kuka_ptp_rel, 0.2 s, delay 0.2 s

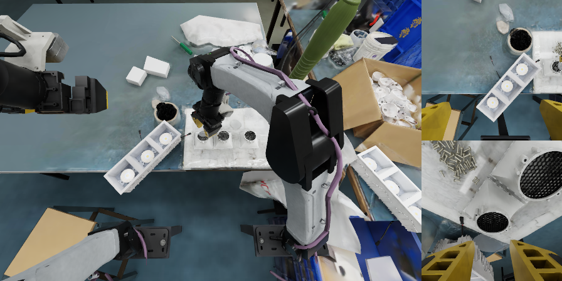R joints 31 127 109 -74 -14 82, 340 24 78, -15 20 -97, -78 -63 -1, 37. L joints 13 77 97 -83 5 11, 275 277 302, 46 2 -89, 2 -100 -1, 94. Camera 58 4 556, 44 -1 -90, -1 -100 0

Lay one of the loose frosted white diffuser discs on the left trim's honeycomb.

R: PTP_REL {A1 -0.01, A2 0.07, A3 -0.22, A4 0.27, A5 -0.05, A6 -0.01}
R: GRIP(32.7)
L: GRIP(94.4)
